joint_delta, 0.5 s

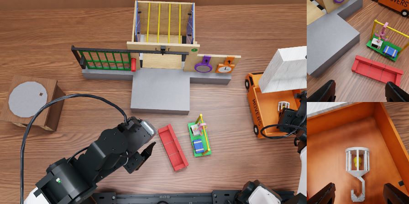R joints -38 68 36 -25 -14 -20, 255 -403 100, 56 -16 -81, -25 -97 2, 53. L joints -49 44 44 -40 0 0, 169 53 221, 50 -58 -64, -76 -65 0, 51. Camera 32 31 893, 33 0 -94, -2 -100 0

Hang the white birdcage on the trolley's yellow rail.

R504533493545489500501 L500500500500500500499
